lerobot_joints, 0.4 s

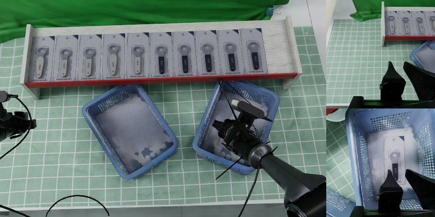R joints 28 97 -47 -31 37 81, 311 -212 52, 33 -17 -93, -49 -87 -2, 39. L joints 26 75 -57 -22 46 36, 321 387 198, 55 -1 -83, 0 -100 1, 33. Camera 28 11 1024, 35 -1 -94, -2 -100 0
{"right_j1.pos": 28.3, "right_j2.pos": 96.9, "right_j3.pos": -47.4, "right_j4.pos": -30.9, "right_j5.pos": 36.5, "right_j6.pos": 80.9, "right_grip.pos": 39, "left_j1.pos": 26.0, "left_j2.pos": 74.8, "left_j3.pos": -56.8, "left_j4.pos": -21.9, "left_j5.pos": 46.3, "left_j6.pos": 36.0, "left_grip.pos": 34}

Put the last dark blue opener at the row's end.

{"right_j1.pos": 28.5, "right_j2.pos": 97.6, "right_j3.pos": -46.8, "right_j4.pos": -32.2, "right_j5.pos": 36.6, "right_j6.pos": 81.5, "right_grip.pos": 40, "left_j1.pos": 26.0, "left_j2.pos": 74.8, "left_j3.pos": -56.8, "left_j4.pos": -21.9, "left_j5.pos": 46.3, "left_j6.pos": 36.0, "left_grip.pos": 34}
